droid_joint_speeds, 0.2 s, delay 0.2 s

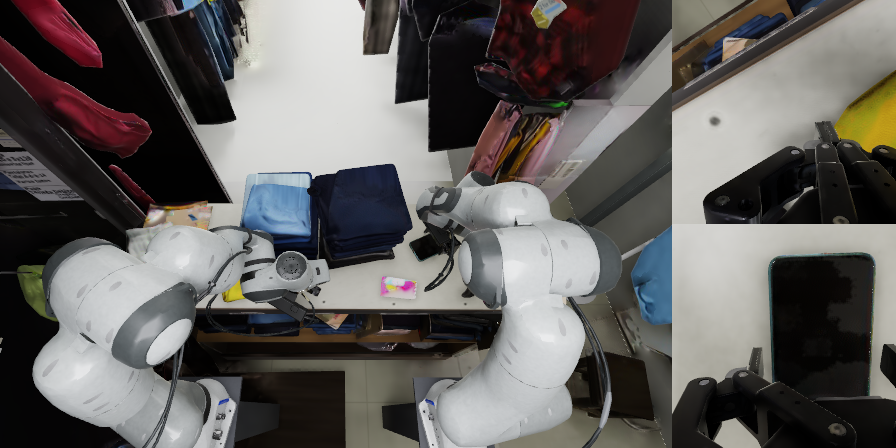R joints 12 22 -15 -131 26 145 43, 500 -362 22, -8 16 -98, 91 41 -1, 88. L joints -30 13 -4 -152 44 170 -46, 347 80 19, 19 1 -98, 49 87 10, 0. Camera -6 -32 1081, 48 1 -88, 0 -100 -1

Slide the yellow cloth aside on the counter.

[-0.01, 0.06, 0.03, 0.01, 0.04, 0.04, -0.02, 0.00, 0.17, -0.12, 0.20, -0.22, 0.19, 0.16, 0.16, 1.00]
